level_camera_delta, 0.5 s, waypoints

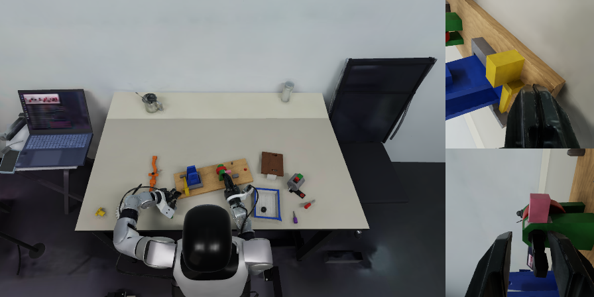R 39 994 542, -30 -1 95, 0 100 2, 29. L -163 1043 483, 65 63 42, -54 78 -33, 0. Camera 1068, 2 82 57, 100 -2 0

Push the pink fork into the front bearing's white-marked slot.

R518504488498505498502 L496510494496500503500
